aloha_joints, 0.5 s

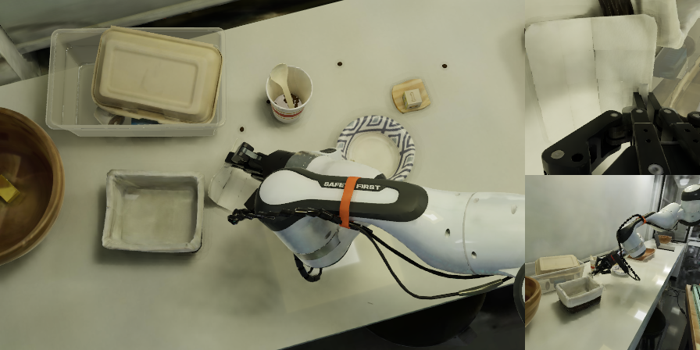R joints -66 63 64 -133 22 196 -7, 626 51 80, 58 50 -64, 49 42 77, 9. Camera 257 140 1356, 24 -10 -96, -37 -93 0
[-1.149, 1.104, 1.117, -2.320, 0.384, 3.418, -0.125, 0.10]

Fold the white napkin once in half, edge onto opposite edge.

[-1.281, 1.137, 1.111, -2.410, 0.337, 3.420, -0.183, 0.00]
